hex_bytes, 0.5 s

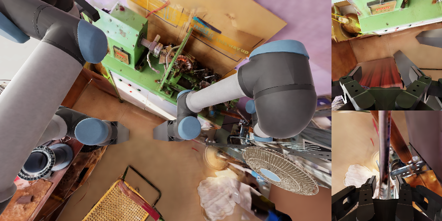R 775 744 101, 22 95 -22, 70 0 72, 36. L -224 510 355, 1 100 2, 79 0 -61, 85. Camera 828, 20 96 21, 98 -20 0

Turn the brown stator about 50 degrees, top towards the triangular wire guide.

BAE6FF39E846B1D76A934800800800800800800002
